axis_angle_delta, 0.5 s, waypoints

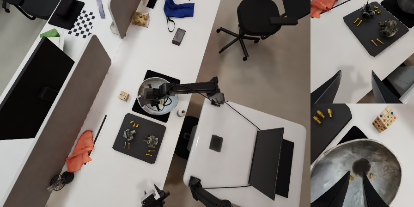R 470 -115 147, 36 7 -93, 64 -75 19, 27. L 286 377 168, 54 -39 -74, -58 -81 0, 59. Camera 378 61 967, 6 -19 -98, -94 -34 1

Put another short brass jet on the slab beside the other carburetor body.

right position: -1.0 -7.2 -3.0; rotation: -0.39 0.31 -0.87 14.8; gripper: 2.9
left position: 0.0 0.0 0.0; rotation: 0.15 0.99 -0.02 0.1; gripper: 6.0
